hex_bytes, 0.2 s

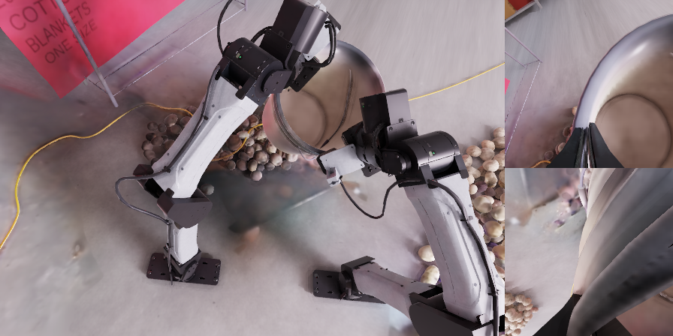R 244 519 360, 7 77 64, -52 -52 68, 6. L 100 395 499, 29 49 82, 75 41 -51, 6. Camera 848, 2 87 49, 100 -2 0

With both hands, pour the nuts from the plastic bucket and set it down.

72F6858739CA7E482FFFF78F9B7A1D660797769FFF
